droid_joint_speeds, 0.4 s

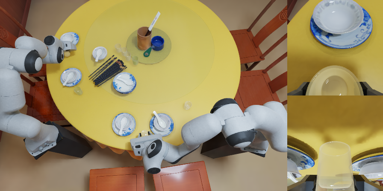R joints 20 49 14 -93 -76 112 4, 4 5 69, 79 18 -58, -21 98 2, 45. L joints 32 40 12 -116 -11 176 36, 657 642 62, 37 7 -93, 20 -98 1, 50. Camera -225 -5 1264, 39 2 -92, 1 -100 -1

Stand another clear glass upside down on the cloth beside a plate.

[0.04, 0.02, -0.05, 0.02, 0.03, 0.00, -0.01, 0.50, 0.00, 0.00, 0.00, -0.01, 0.00, 0.00, 0.00, 0.50]
